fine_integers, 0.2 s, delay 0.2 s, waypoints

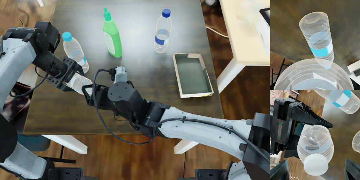R 262 150 194, 53 77 -35, 24 -54 -81, 68. L 311 219 147, -3 -41 -91, 83 -52 20, 53. Camera -3 7 749, 43 1 -90, 1 -100 -1
26167,14989,19378,-20070,758,-7490,6791,31122,21864,14698,24412,12975,-3206,5316

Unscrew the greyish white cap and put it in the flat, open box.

25967,14987,19378,-20275,-286,-8193,4820,31072,21963,14702,24387,12934,-3121,4398
